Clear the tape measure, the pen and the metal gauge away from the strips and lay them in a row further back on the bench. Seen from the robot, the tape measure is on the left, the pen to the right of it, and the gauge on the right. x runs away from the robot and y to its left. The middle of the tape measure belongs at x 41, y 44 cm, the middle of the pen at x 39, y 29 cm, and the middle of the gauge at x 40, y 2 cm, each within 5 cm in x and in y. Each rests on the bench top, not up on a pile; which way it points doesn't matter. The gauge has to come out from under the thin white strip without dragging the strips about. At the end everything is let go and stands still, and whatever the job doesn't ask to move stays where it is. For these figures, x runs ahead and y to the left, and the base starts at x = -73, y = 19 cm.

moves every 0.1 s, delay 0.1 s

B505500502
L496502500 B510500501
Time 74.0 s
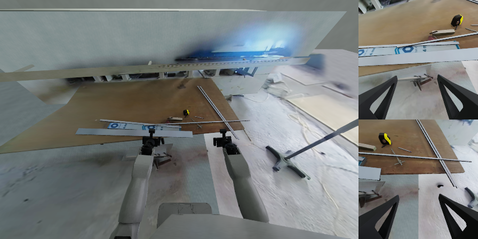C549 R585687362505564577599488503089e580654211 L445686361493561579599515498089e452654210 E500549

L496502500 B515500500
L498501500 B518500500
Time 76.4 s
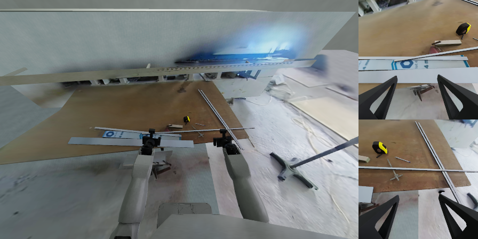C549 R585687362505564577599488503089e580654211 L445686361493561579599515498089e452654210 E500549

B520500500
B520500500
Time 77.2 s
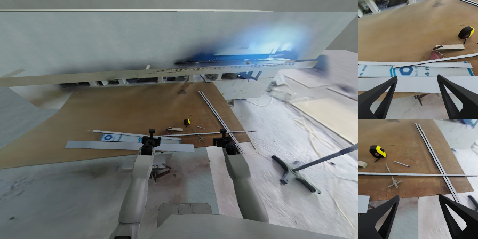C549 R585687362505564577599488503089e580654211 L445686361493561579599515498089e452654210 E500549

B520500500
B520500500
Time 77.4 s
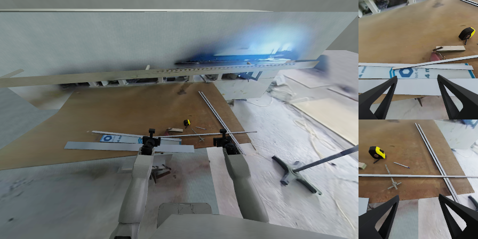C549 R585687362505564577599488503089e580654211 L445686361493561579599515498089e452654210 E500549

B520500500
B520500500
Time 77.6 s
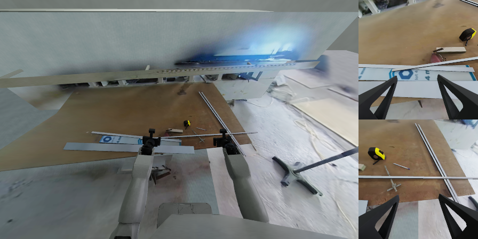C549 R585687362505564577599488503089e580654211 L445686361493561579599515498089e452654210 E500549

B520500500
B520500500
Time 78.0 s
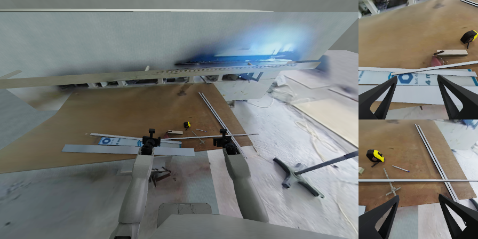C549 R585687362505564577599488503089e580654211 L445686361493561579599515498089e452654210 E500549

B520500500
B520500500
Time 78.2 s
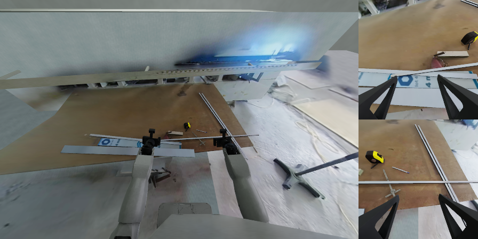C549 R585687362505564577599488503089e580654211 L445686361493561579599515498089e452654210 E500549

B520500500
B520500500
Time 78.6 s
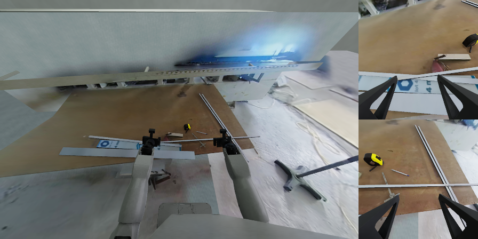C549 R585687362505564577599488503089e580654211 L445686361493561579599515498089e452654210 E500549

B520500500
B520500500
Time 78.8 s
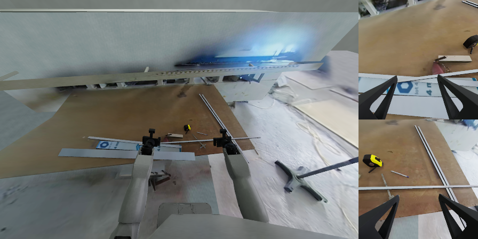C549 R585687362505564577599488503089e580654211 L445686361493561579599515498089e452654210 E500549

B520500500
B520500500
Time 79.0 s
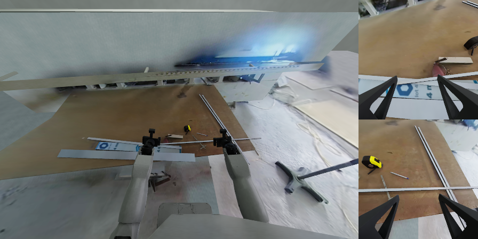C549 R585687362505564577599488503089e580654211 L445686361493561579599515498089e452654210 E500549

B520500500
B520500500
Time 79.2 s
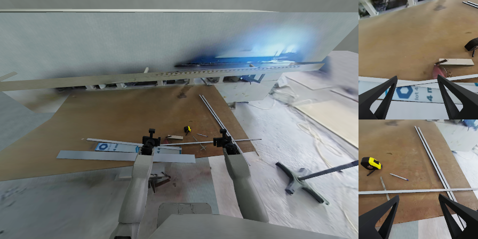C549 R585687362505564577599488503089e580654211 L445686361493561579599515498089e452654210 E500549

B520500500
B520500500
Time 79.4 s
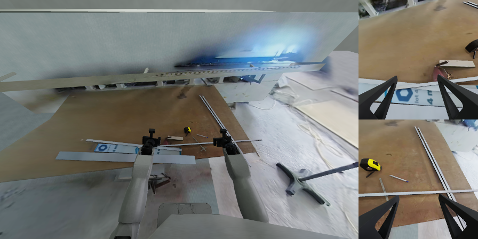C549 R585687362505564577599488503089e580654211 L445686361493561579599515498089e452654210 E500549

B520500499
B520500500
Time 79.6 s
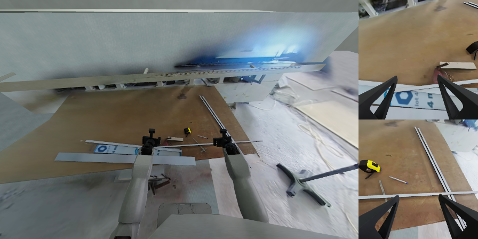C549 R585687362505564577599488503089e580654211 L445686361493561579599515498089e452654210 E500549

B520500500
B520500500
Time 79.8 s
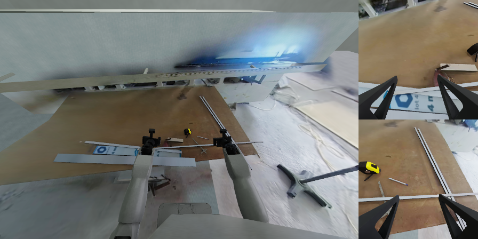C549 R585687362505564577599488503089e580654211 L445686361493561579599515498089e452654210 E500549

B520500500
B520500500
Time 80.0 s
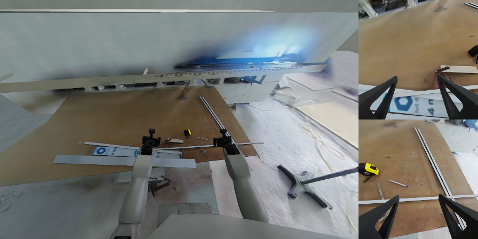C549 R585687362505564577599488503089e580654211 L445686361493561579599515498089e452654210 E500549

B520500500
B520500500
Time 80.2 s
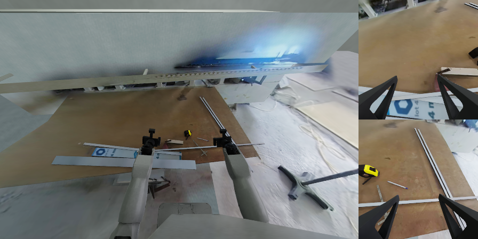C549 R585687362505564577599488503089e580654211 L445686361493561579599515498089e452654210 E500549

B520500500
B520500500
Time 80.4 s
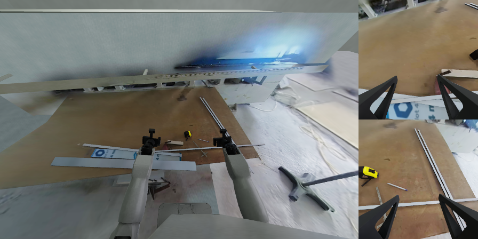C549 R585687362505564577599488503089e580654211 L445686361493561579599515498089e452654210 E500549

B519500500
B519500500
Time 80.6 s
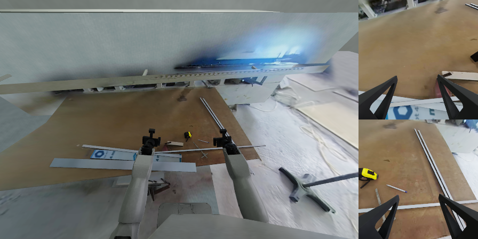C549 R585687362505564577599488503089e580654211 L445686361493561579599515498089e452654210 E500549

B519500500
B520500500
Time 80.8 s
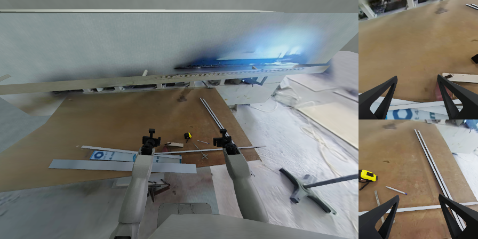C549 R585687362505564577599488503089e580654211 L445686361493561579599515498089e452654210 E500549

B520500500
B520500500
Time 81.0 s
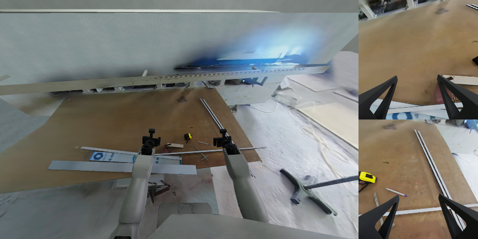C549 R585687362505564577599488503089e580654211 L445686361493561579599515498089e452654210 E500549

B520500500
B520500500
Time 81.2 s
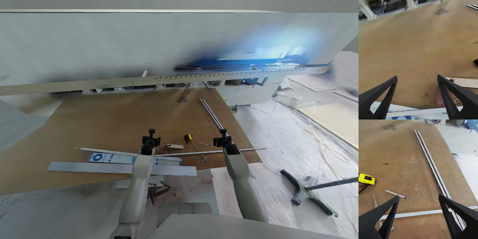C549 R585687362505564577599488503089e580654211 L445686361493561579599515498089e452654210 E500549

B520500500
B520500500
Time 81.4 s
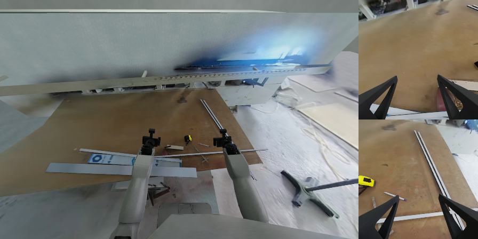C549 R585687362505564577599488503089e580654211 L445686361493561579599515498089e452654210 E500549

B520500500
B520500500
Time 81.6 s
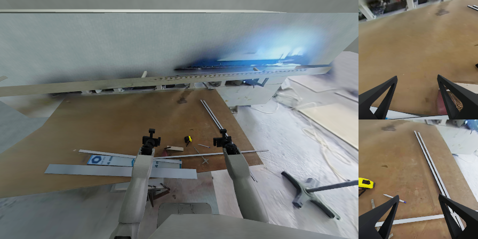C549 R585687362505564577599488503089e580654211 L445686361493561579599515498089e452654210 E500549

B520500500
B520500500
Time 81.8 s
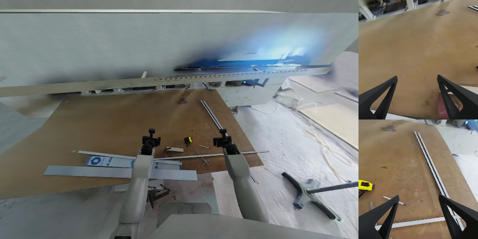C549 R585687362505564577599488503089e580654211 L445686361493561579599515498089e452654210 E500549

B520500500
B520500500
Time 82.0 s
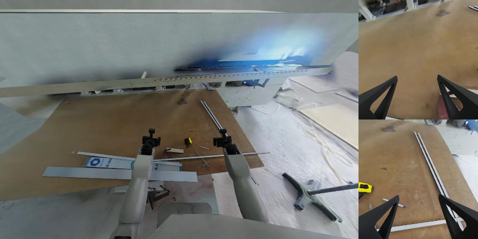C549 R585687362505564577599488503089e580654211 L445686361493561579599515498089e452654210 E500549

B520500500
B520500500
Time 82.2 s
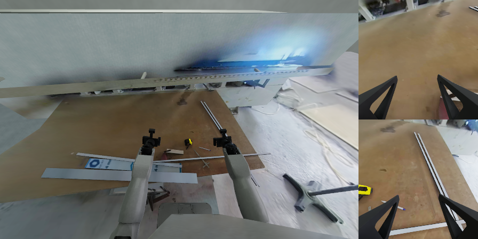C549 R585687362505564577599488503089e580654211 L445686361493561579599515498089e452654210 E500549

B520500500
B520500500
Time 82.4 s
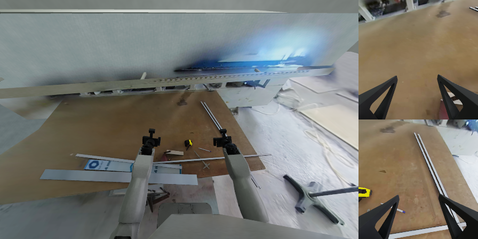C549 R585687362505564577599488503089e580654211 L445686361493561579599515498089e452654210 E500549

B520500500
B520500500
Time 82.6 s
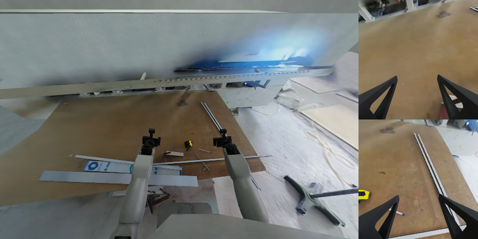C549 R585687362505564577599488503089e580654211 L445686361493561579599515498089e452654210 E500549

B520500500
B520500500
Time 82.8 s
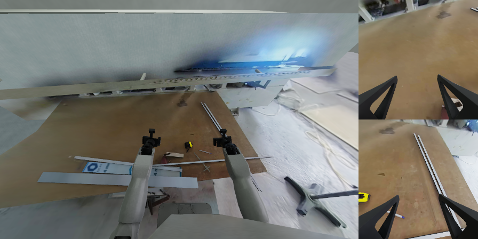C549 R585687362505564577599488503089e580654211 L445686361493561579599515498089e452654210 E500549

B520500500
B515500500
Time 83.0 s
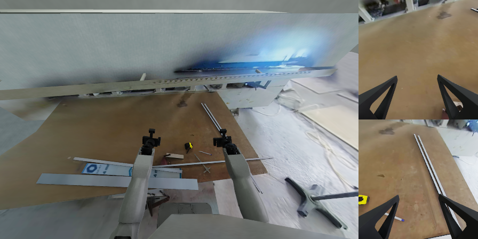C549 R585687362505564577599488503089e580654211 L445686361493561579599515498089e452654210 E500549

B510500500
B505500500
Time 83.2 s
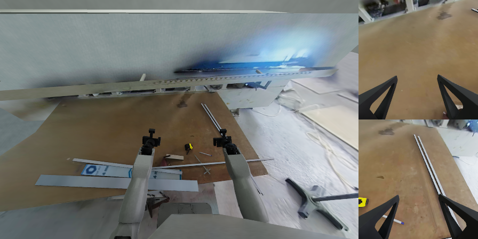C549 R585687362505564577599488503089e580654211 L445686362493561579599515498089e452654210 E500549

hold
hold
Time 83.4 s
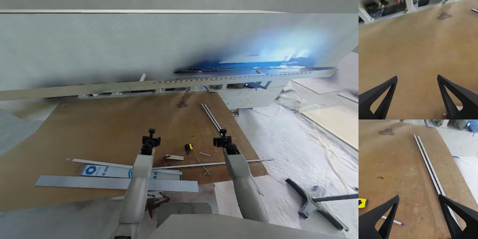C549 R585687362505564577599488503089e580654211 L445686362493561579599515498089e452654210 E500549

hold
R498503498499496500500 L508502499498504501500
R495506496497493499500 L516503498497509502500
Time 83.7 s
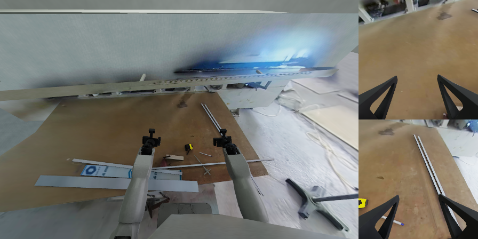C549 R584688362504564577599488505089e581654211 L446686361493561579599515497089e451654210 E500549

R494511492495487497492 L529504498494516503495
R494515489494483497492 L534505497492520504495
